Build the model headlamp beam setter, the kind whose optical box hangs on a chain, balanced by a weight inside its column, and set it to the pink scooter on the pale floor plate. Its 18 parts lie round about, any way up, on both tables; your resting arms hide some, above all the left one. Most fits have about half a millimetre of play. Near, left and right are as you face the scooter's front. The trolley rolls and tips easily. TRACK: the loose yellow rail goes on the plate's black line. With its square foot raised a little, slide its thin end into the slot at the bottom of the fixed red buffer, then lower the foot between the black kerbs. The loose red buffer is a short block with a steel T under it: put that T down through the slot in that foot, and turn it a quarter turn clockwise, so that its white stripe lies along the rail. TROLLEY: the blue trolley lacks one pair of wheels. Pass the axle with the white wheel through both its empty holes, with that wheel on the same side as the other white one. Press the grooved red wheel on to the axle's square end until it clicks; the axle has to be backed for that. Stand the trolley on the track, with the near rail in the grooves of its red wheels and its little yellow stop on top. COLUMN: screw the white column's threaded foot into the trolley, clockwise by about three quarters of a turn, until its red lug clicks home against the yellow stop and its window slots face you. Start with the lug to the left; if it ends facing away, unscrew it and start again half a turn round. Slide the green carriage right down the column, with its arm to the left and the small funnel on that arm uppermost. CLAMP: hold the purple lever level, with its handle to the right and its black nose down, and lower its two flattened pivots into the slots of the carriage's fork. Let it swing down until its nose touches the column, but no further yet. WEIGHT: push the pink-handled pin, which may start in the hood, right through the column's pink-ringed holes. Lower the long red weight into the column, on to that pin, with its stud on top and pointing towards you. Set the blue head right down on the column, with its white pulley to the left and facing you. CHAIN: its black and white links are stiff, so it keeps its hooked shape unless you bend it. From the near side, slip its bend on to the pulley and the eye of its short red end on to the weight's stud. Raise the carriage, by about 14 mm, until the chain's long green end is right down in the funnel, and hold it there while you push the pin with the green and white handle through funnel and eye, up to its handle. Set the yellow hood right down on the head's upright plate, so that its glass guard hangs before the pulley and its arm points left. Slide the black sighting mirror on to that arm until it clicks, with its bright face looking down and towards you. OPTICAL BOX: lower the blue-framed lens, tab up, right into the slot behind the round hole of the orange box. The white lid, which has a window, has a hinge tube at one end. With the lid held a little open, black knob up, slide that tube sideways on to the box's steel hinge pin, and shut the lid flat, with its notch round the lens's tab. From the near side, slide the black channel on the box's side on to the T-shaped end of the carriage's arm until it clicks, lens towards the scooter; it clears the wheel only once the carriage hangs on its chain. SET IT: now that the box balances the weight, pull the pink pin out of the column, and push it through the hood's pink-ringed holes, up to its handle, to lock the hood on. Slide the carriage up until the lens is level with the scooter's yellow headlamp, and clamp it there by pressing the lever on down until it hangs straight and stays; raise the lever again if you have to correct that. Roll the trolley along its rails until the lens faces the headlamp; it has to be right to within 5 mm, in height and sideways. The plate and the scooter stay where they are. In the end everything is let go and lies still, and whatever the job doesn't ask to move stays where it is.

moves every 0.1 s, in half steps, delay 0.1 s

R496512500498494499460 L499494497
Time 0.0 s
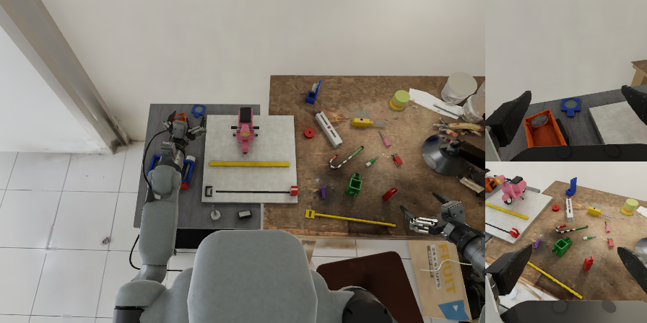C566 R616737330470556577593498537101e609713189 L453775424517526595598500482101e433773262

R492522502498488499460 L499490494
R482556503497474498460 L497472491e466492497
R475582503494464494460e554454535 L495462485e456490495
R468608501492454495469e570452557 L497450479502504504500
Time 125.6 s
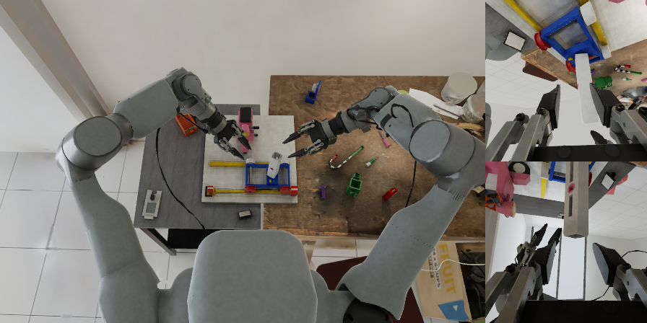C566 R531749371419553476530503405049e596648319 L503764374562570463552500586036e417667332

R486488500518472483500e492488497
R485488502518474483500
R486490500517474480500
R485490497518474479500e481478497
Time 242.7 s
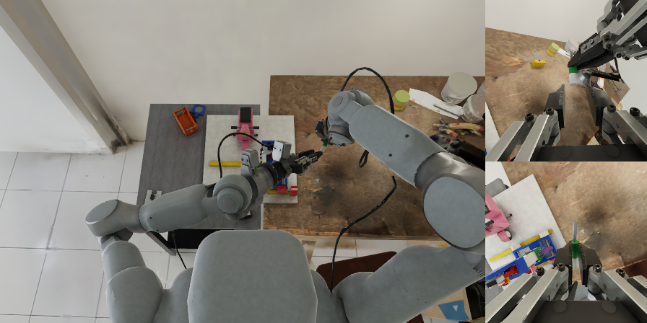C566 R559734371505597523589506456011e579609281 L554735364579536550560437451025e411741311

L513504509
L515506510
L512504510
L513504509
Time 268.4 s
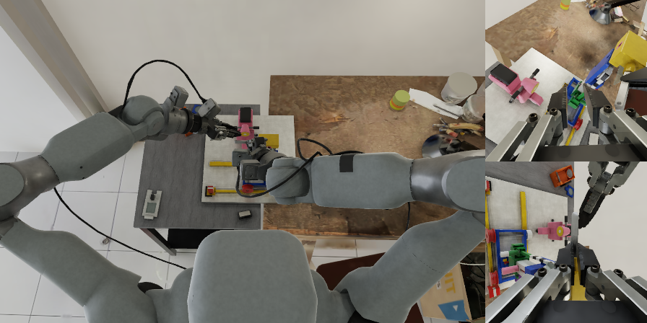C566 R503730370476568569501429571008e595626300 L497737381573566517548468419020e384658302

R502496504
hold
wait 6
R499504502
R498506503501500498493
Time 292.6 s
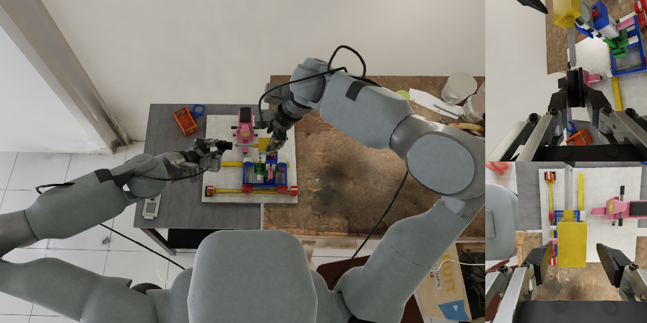C566 R517735372477597504504496600058e583622303 L487739372553562558498570428019e369673282

R497512498
R497512498
R494514498
R494512498
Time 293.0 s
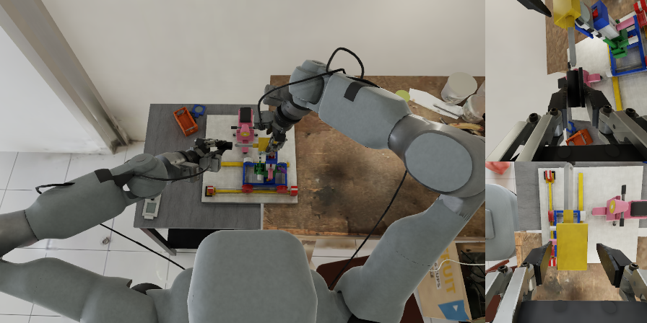C566 R517737372477597504504496600058e582622304 L487739372553562558498570428019e369673282

R497508498
R497504498
R497502498
R498502496
R499502497
hold
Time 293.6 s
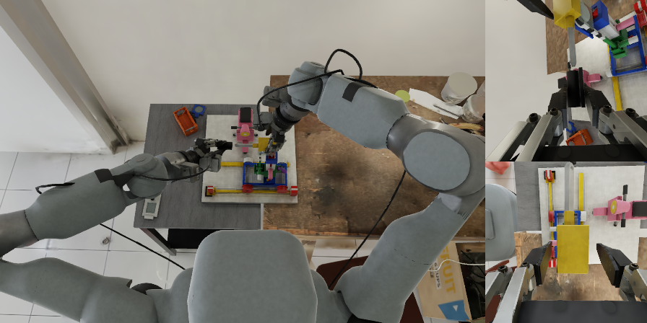C566 R516738372477597504504497600058e582623305 L487739372553562558498570428019e369673282

R498502499502500501460
R497502498502500501460
R498500496500500500460
R498500499500500500464
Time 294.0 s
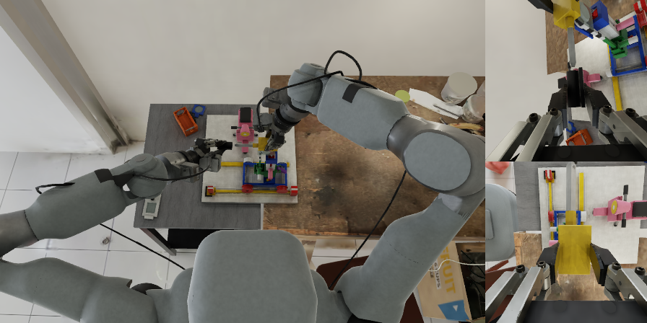C566 R516739371477597505504496600037e582623305 L487739372553562558498570428019e369673282

R497500501500500500464
R497500501500500500464
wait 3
L503502499502500497490
L506504499506502494490
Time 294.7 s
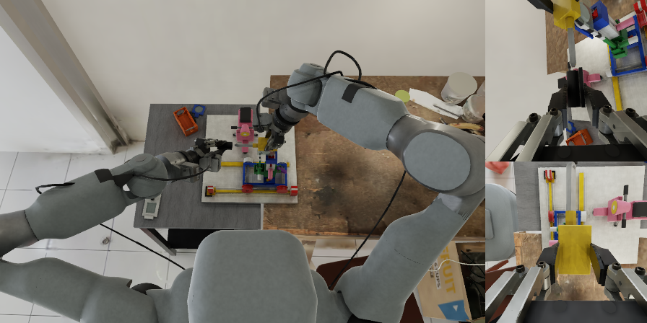C566 R516739371477597505504496600037e582623305 L487738373553561559498570429019e369674282

L510508495505502496490
L515508491
L515504491
L516502494
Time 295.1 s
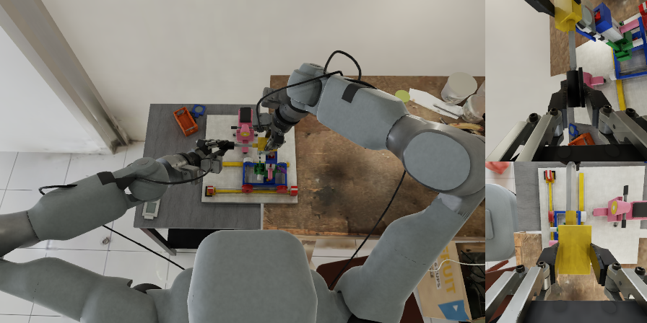C566 R516739371477597505504496600037e582623305 L489739373554558560499572431019e369674283

L518500495
L500500500500500500490
R497500498 L500500500
R495500497
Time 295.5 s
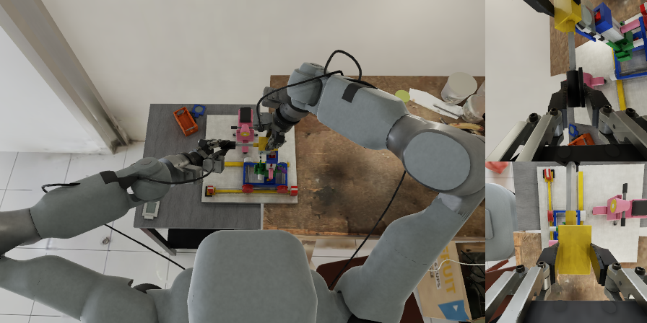C566 R516739372478597505504496600037e582623305 L489739373554558561500572431019e370674284

R497500498
L497500501
L493500500
L487500501
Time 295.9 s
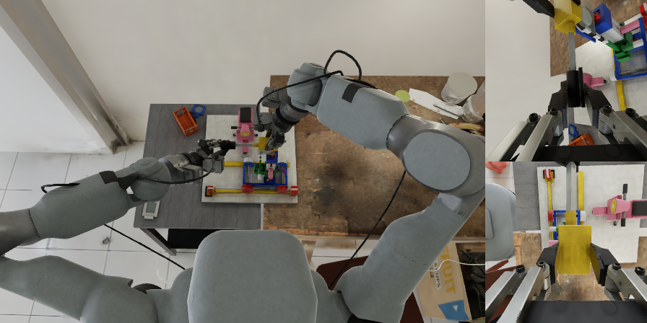C566 R516739372477597505504496600037e582623305 L489739373554558560500572431019e370674284

L485502502
L489502502
hold
hold
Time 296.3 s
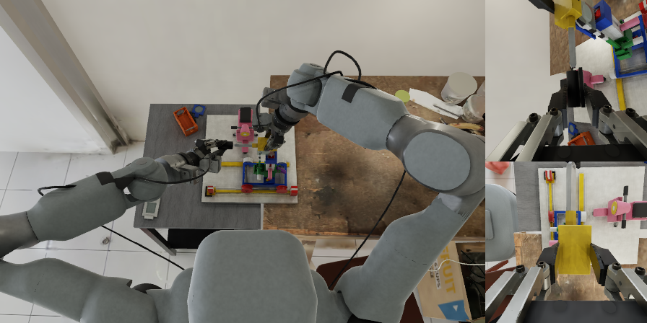C566 R516738371477597505504496600037e582623305 L487739373554558561500572431019e369675282

hold
L500498496
L503496492
L510498492
L516498494
L518498495
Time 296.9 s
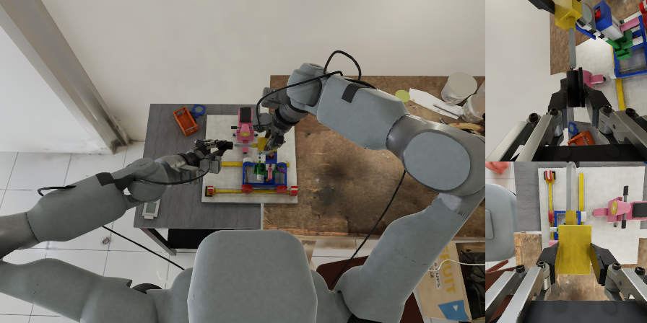C566 R516738371477597505504496600037e582623305 L488739373554558561500572431019e369675282

L516500494
L518500495
L520500494
L500500500500500500490
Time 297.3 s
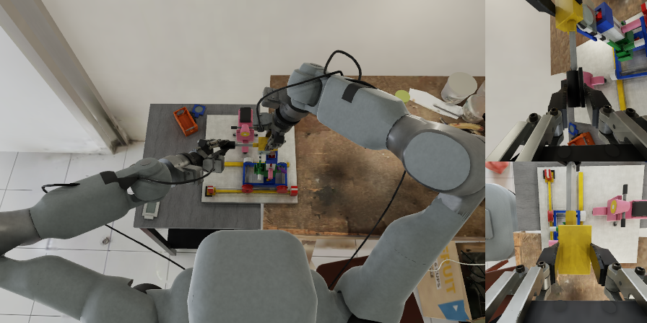C566 R516739372477597505504496600037e582623305 L489739373553559561500572431019e370674284

R495498497 L500500500
R495498497
R497500498
R497500498 L497500501
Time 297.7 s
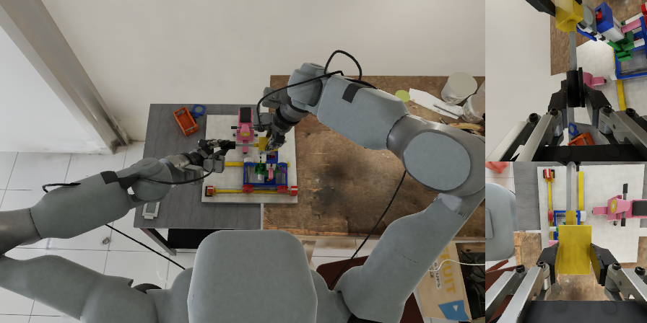C566 R517739372477597505504496600037e582623305 L489739373553559561500572431019e370674284

R497500498 L493500500
R497498498 L490500501
L487500501
L493500500
hold
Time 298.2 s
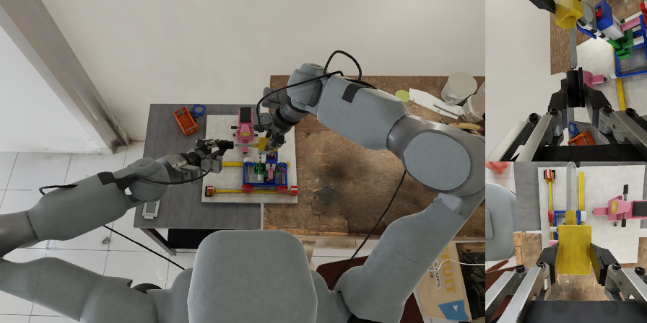C566 R516739371477597505504496600037e582623305 L488739373553559561500572431019e369674283

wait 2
L503500499
L505500496500502500490
L506500494500504500490
L507500493499506497490
L504500498
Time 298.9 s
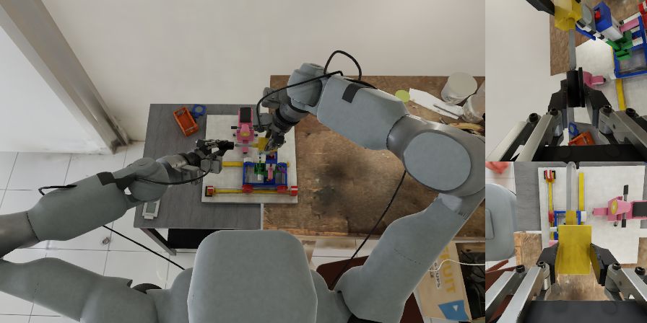C566 R516738371477597505504496600037e582623305 L489739372555558560499572431019e369675282

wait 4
L498502499
L498502499
hold
hold
hold
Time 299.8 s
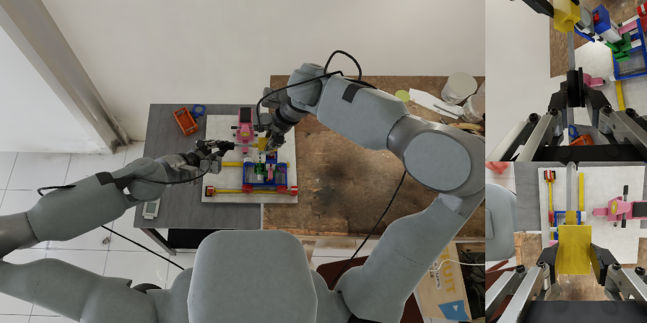C566 R516738371477597505504496600037e582623305 L488739373555558560499572431019e369675282

hold
L501500498
hold
L504500498
L506500499
L509500497
L509498497
L511498498
L512498496
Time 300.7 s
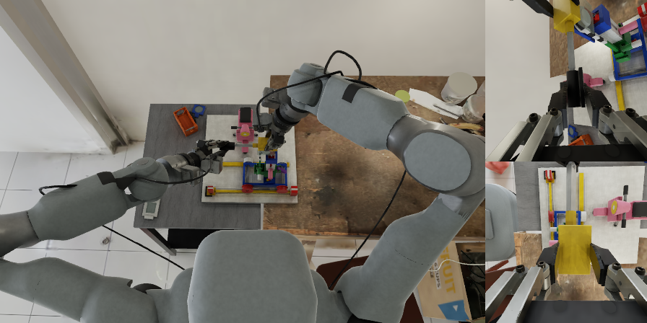C566 R516738371477597505504496600037e582623305 L489739373555558560500572431019e369675283

L517498496
L522496495
R494500498 L500500500500500500490
R492500497 L500500500
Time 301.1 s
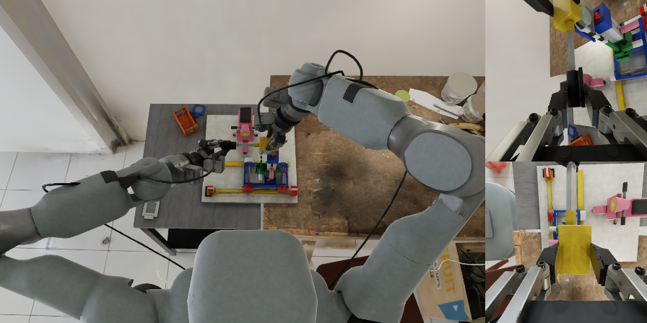C566 R517738372478597505504496600037e582623305 L490739373555558560500572431019e370674285

R492500497
R494500498
R494500498
R494500498
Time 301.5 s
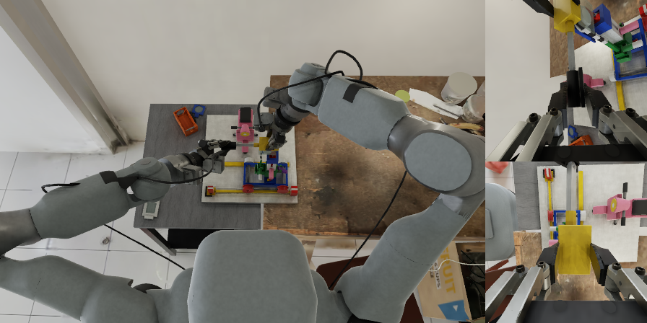C566 R517738372478597505504496600037e582623305 L490739373555558560500572431019e370674284

R494500498
R494500498 L501498498501502498490
R494500498 L501496498501504498490
R494500498
R496500500
hold
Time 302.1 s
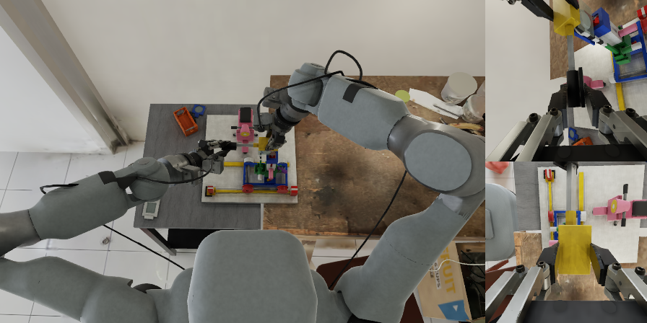C566 R516738372477597505504496600037e582623305 L490739372556558559499572431019e369674283

hold
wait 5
L497498501
hold
L497498501
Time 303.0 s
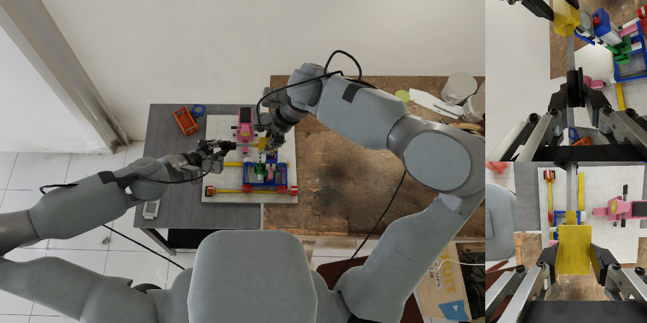C566 R516738372477597505504496600037e582623305 L490739372556558559499572431019e369675283

L496498500
L498498499
L503500499
L507500497
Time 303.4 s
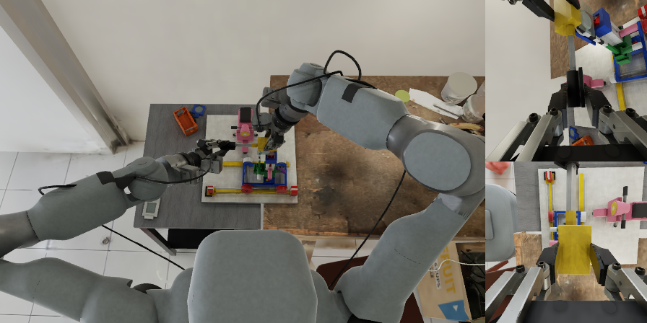C566 R516738372477597505504496600037e582623305 L489739373556558559499572431019e369675283

L508500498
L511498498
L512498496
L515498495
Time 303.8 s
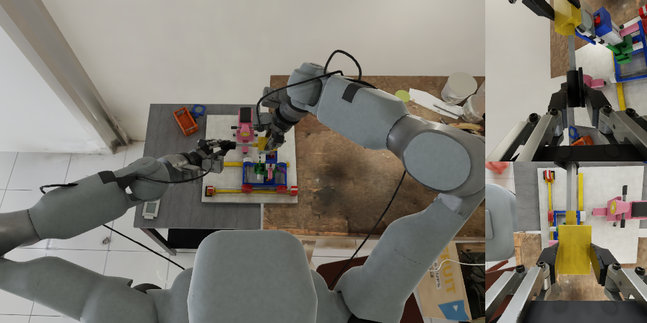C566 R516738372477597505504496600037e582623305 L490739373555558560500572431019e369674284

L518498495
L500500500500500500490
R497502498 L500500500
R497502498
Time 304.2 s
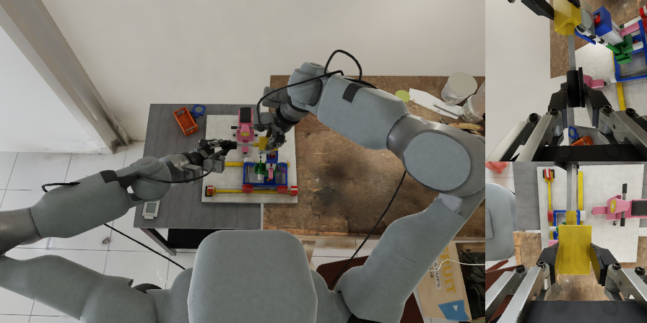C566 R517738372477597505504496600037e582623305 L490739373555558560500572431019e370674285

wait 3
L503498499
L504498498501502498490
L505498496
L506498494
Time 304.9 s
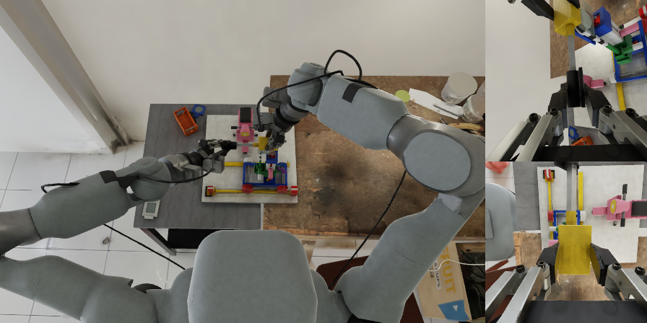C566 R516738372477597505504496600037e582623305 L490739373555558560500572431019e370674284

L509496494
L512496493
L515496495
L518496495
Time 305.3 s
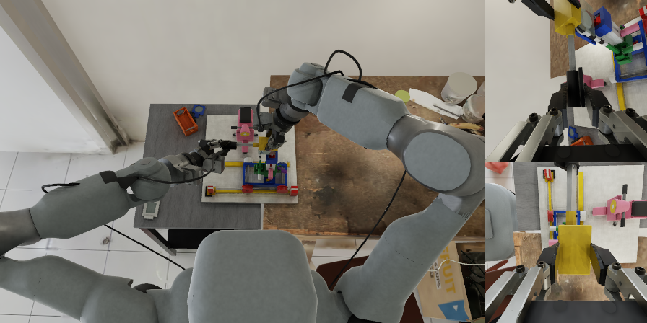C566 R517738372477597505504496600037e582623305 L490739373555558560500572431019e370674284

R497500498 L500500500500500500490
R495500497 L500500500
hold
hold
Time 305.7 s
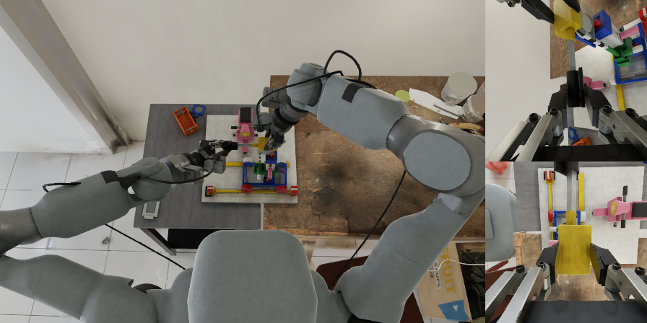C566 R516738372477597505504496600037e582623305 L491739373555558560500572431019e370674285

hold
L499500502
L500500500497500501490
L504498498
L507498497496500500490
L511498498
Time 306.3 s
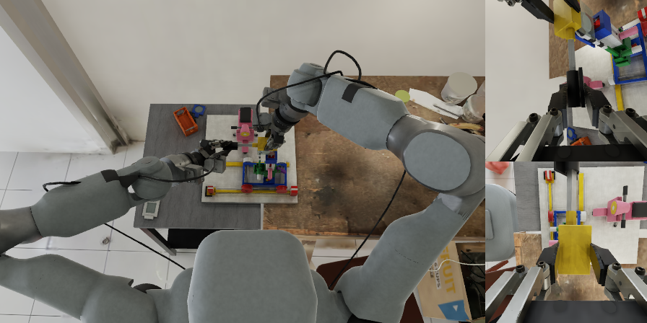C566 R516738372477597505504496600037e582623305 L491739372555559559500570429019e370673286

L515496498
L513498499
L513498499
L515498498
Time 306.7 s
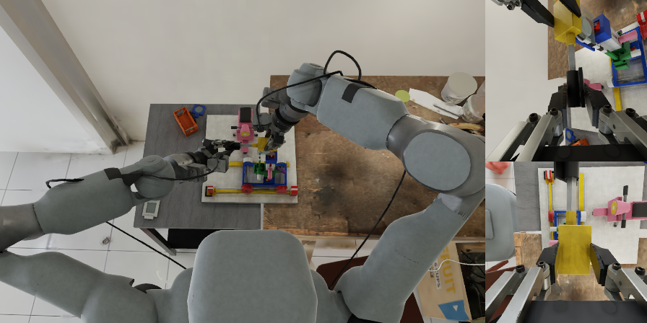C566 R516738372477597505504496600037e582623305 L493739372555560559500570428019e371673288

L514496497
L517496496e510484514
L521496497e513482518
R497500498 L500500500500500500490
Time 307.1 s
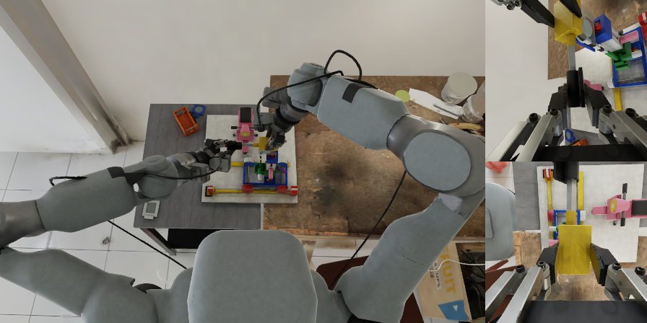C566 R517738372478597505504496600037e582623305 L494739373554560559501570428019e372672289

R492500497 L500500500
R492500497
R492500497
R492500497
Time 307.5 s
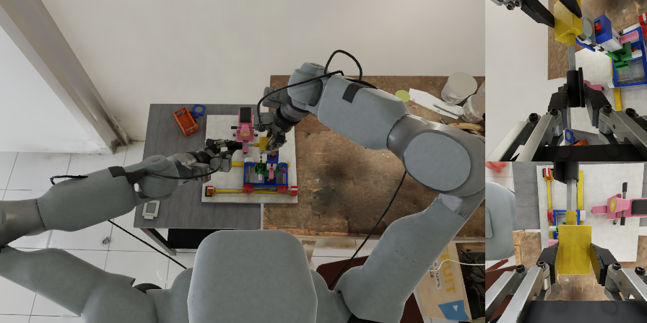C566 R517738372478597505504496600037e582623305 L494739373554560559501570428019e373671290

R492500497
R492500497 L501498498502500501490
R492500497 L500496496503502502490
R492500497 L500496496
R494500498 L502496494504502500490
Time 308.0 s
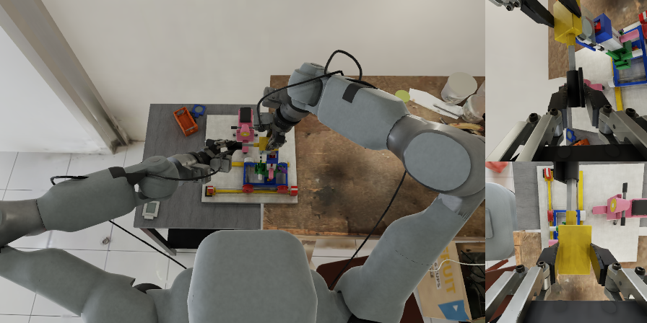C566 R517738372478597505504496600037e582623305 L494739373554560559500571429019e373671290

R496500500 L503494492
L505494492503502499490
L509494494e504484500
L512494493e507482504
